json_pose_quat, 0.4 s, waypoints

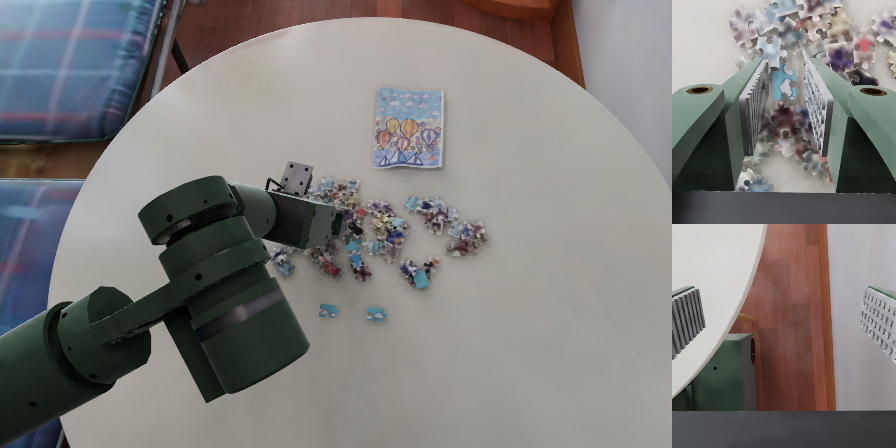R 321 -433 131, 32 1 -95, -2 -100 -2, 85. L 551 45 24, 43 -8 -90, -18 -98 0, 22. Camera 279 -48 604, 41 10 -91, 12 -99 -6
{"right": {"position": [0.321, -0.433, 0.131], "rotation": [0.008, -0.987, 0.011, -0.160], "gripper": 0.085}, "left": {"position": [0.551, 0.045, 0.024], "rotation": [0.021, 0.970, -0.086, 0.225], "gripper": 0.022}}

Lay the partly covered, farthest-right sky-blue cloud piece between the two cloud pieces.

{"left": {"position": [0.548, 0.047, 0.022], "rotation": [0.016, 0.972, -0.065, 0.225], "gripper": 0.014}}
